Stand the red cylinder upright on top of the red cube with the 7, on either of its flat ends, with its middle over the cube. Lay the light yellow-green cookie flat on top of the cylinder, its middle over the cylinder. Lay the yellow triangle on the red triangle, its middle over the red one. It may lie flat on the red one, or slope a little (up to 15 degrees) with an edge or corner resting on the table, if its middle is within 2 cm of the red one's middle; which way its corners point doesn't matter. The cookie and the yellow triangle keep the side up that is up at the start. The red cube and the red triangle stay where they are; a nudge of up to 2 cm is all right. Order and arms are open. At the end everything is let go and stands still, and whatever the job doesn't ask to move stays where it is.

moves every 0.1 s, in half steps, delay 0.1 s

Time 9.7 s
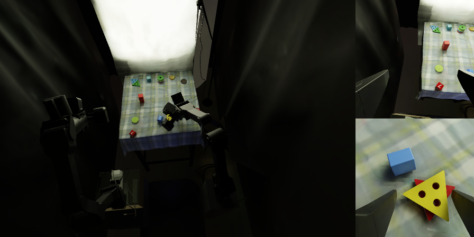C558 R478730394452582530552499585071 L403649351485563576598501518087

R535444510499510498500
R569434524499520498500
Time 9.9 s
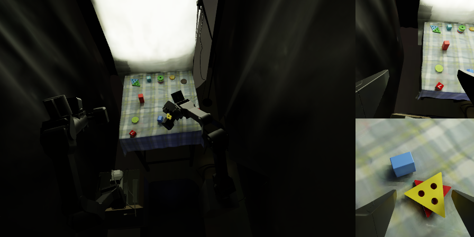C558 R479726395452582531553499585069 L403649351485563576598501518087

R601450533495534496500
R619466538494542494500
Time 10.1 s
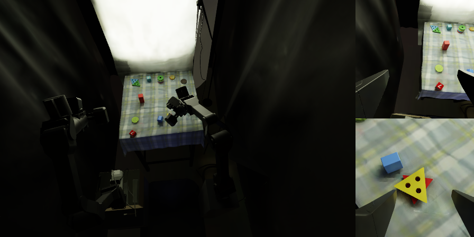C558 R490718399457583535562499578069 L403649351485563576598501518087

R628486540494544494500
R629496542495544496500
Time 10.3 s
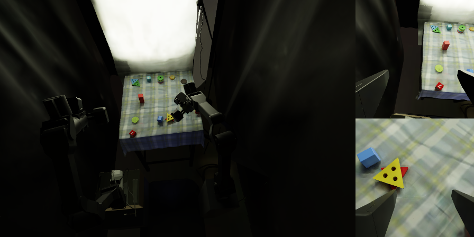C558 R503716403465585539574499567069 L403649351485563576598501518087

R608510536496534498500
R590518531496524498500
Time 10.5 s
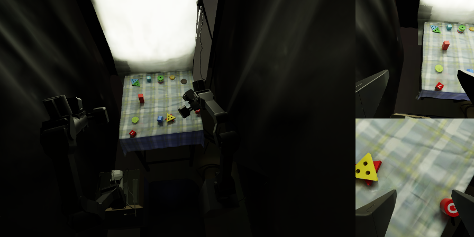C558 R515717407472586543583499556069 L403649351485563576598501518087

R555524518497510499500
R532520512
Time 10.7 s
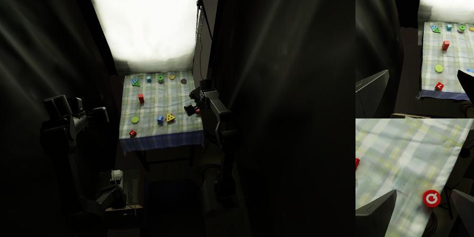C558 R522719409474587543585500552069 L403649351485563576598501518087

R512514504
R504504502
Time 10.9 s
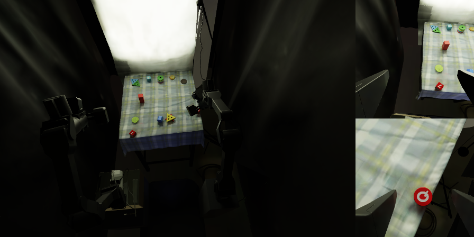C558 R523721409473586543585500553069 L403649351485563576598501518087

hold
hold
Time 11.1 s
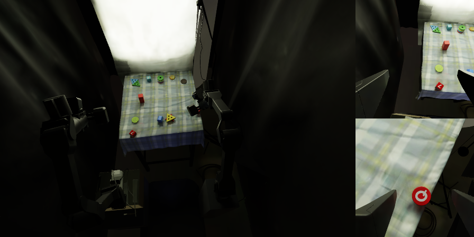C558 R523721409474586543585500553069 L403649351485563576598501518087

hold
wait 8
R497516499501502497482
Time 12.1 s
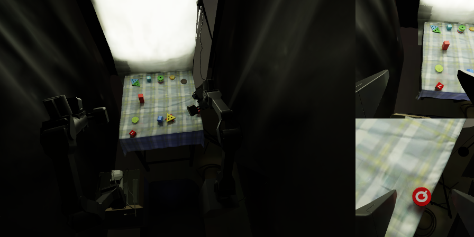C558 R523721409473586543585500553069 L403649351485563576598501518087

R496532498501502497482
R499540498500502500494
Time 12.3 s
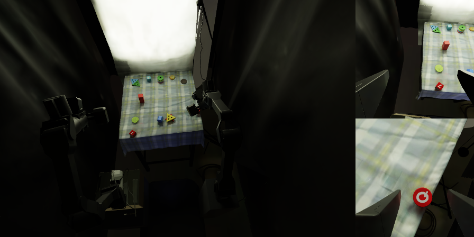C558 R522723409474586543585499553050 L403649351485563576598501518087

R500538500500500500509
R500528500
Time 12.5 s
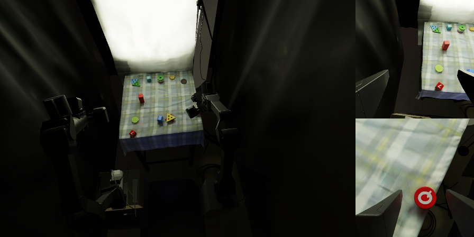C558 R522727409474586543585499553053 L403649351485563576598501518087

R503518501
R502510499
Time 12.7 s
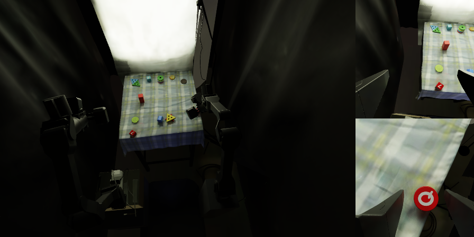C558 R522729409474586543585499553051 L403649351485563576598501518087

R502506499
hold
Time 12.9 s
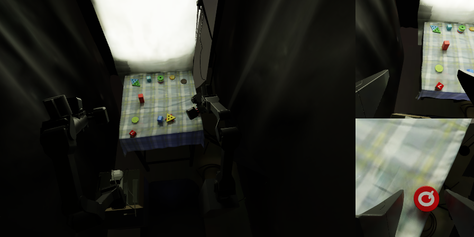C558 R522730409474586543585499553051 L403649351485563576598501518087

hold
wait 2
R500502500500500500460
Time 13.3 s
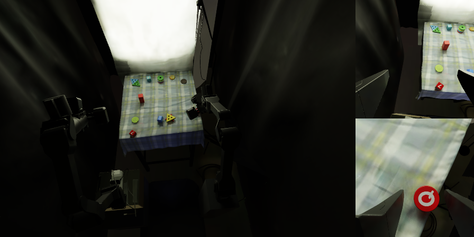C558 R522730409474586543585499553051 L403649351485563576598501518087

R500500500500500500460
R500500500500500500464
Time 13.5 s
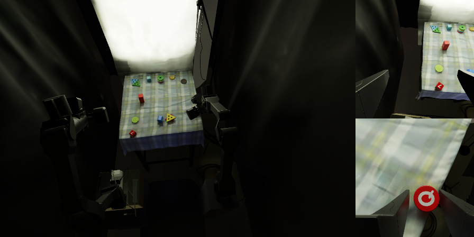C558 R522730409474586543585499553025 L403649351485563576598501518087

R500500500500500500476
R500498500500500500476
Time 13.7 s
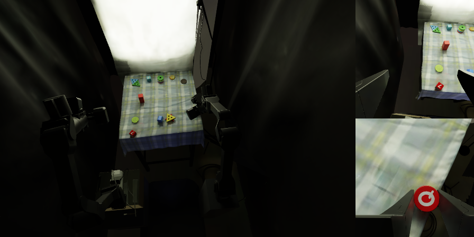C558 R522730409474586543585499553025 L403649351485563576598501518087

R500500500500500500476
R494480499
R489466495
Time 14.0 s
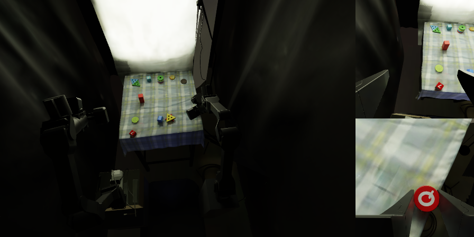C558 R522729409474587543585499553025 L403649351485563576598501518087

R455452482500496500490
R424448469500494500490
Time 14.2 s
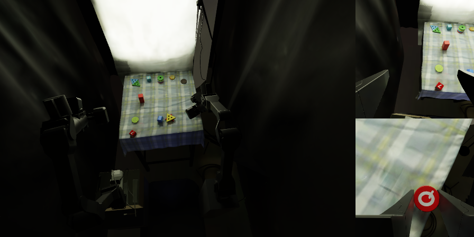C558 R519725408474587543584499554025 L403649351485563576598501518087

R394454455500490500490
R381464452501488502490
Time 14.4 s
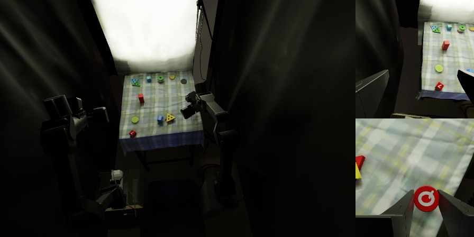C558 R511721405473587542583499556025 L403649351485563576598501518087

R376474450499486503490
R374480452498484501490
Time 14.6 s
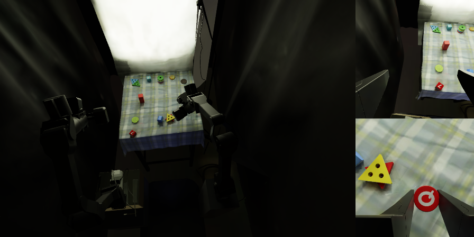C558 R496717398470586540579499561025 L403649351485563576598501518087

R376484450500484500490
R374488447500484500490
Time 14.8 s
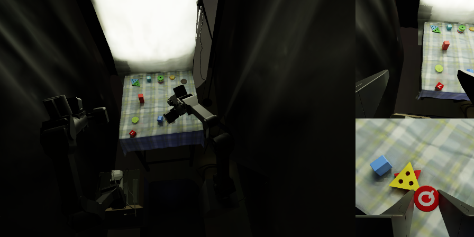C558 R483716394468587538576499565025 L403649351485563576598501518087

R373492450500484500490
R373494450498484501490
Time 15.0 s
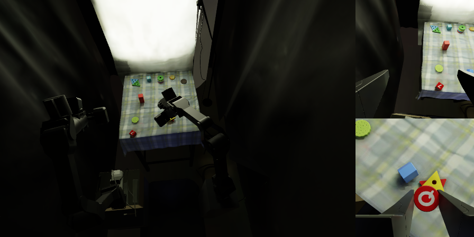C558 R470715388466587537572499570025 L403649351485563576598501518087

R376496450500486500490
R377500449500488500490
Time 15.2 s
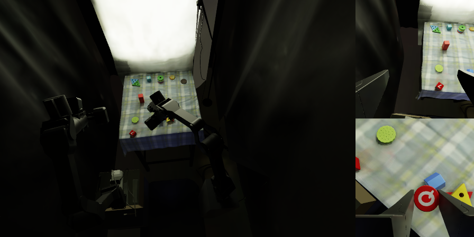C558 R461715385464587535569499573025 L403649351485563576598501518087

R393502458501492502490
R409504464
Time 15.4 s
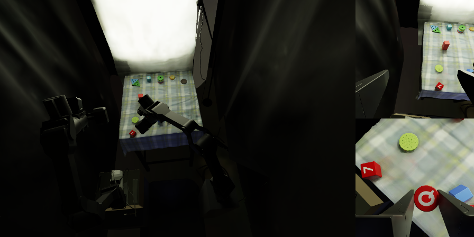C558 R449715380463587533566499575025 L403649351485563576598501518087

R440508478
R461508485
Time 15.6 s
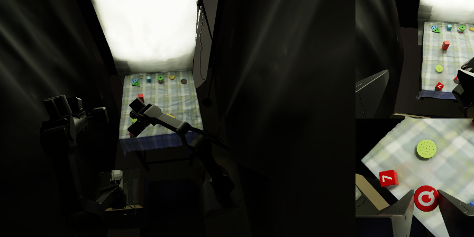C558 R439716376462586533565499576025 L403649351485563576598501518087

R482504495
R494500499
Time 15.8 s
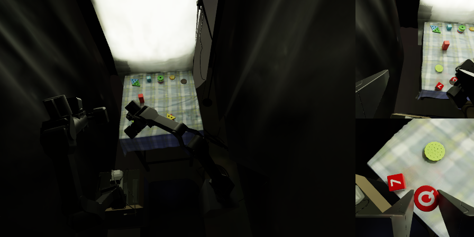C558 R437717375462587533565499576025 L403649351485563576598501518087

hold
hold
